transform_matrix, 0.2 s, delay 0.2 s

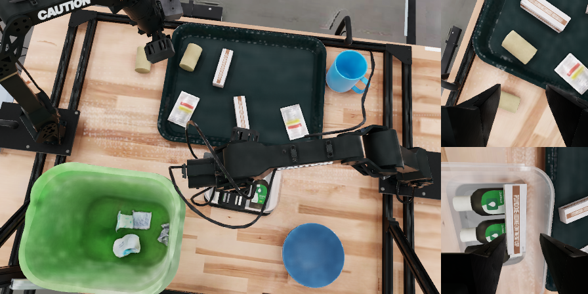R -48 -35 99, 22 -1 -97, 97 -8 22, 37. L 240 188 162, 12 -20 -97, -92 -39 -3, 48. Camera -222 -1 953, 25 2 -97, 12 -99 1
right matrix: 0.081 0.971 0.225 -0.048 0.997 -0.081 -0.010 -0.035 0.009 0.225 -0.974 0.099; gripper: 0.037
left matrix: 0.374 -0.920 0.120 0.240 -0.898 -0.391 -0.202 0.188 0.233 -0.032 -0.972 0.162; gripper: 0.048

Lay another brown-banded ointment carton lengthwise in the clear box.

right matrix: 0.206 0.957 0.204 -0.004 0.976 -0.217 0.031 -0.035 0.074 0.192 -0.979 0.149; gripper: 0.052
